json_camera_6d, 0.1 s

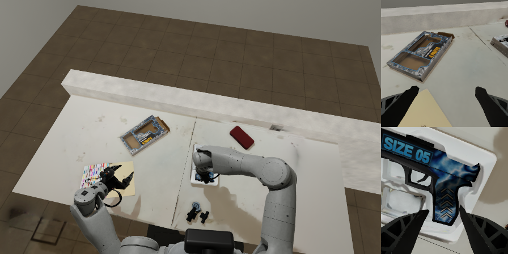R 62 263 1128, -3 49 87, 25 85 -46, 49. L -333 218 1042, 38 -34 86, 89 40 -23, 82. Camera 1173, 1 -48 -88
{"right": {"position": [0.062, 0.263, 1.128], "rotation": [0.969, -0.200, 0.148, 0.246, 0.851, -0.464], "gripper": 0.049}, "left": {"position": [-0.333, 0.218, 1.042], "rotation": [0.262, -0.852, -0.453, 0.888, 0.396, -0.233], "gripper": 0.082}}

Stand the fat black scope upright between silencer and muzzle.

{"right": {"position": [0.062, 0.257, 1.120], "rotation": [0.969, -0.199, 0.147, 0.245, 0.851, -0.465], "gripper": 0.060}, "left": {"position": [-0.333, 0.218, 1.042], "rotation": [0.262, -0.852, -0.453, 0.888, 0.396, -0.233], "gripper": 0.082}}
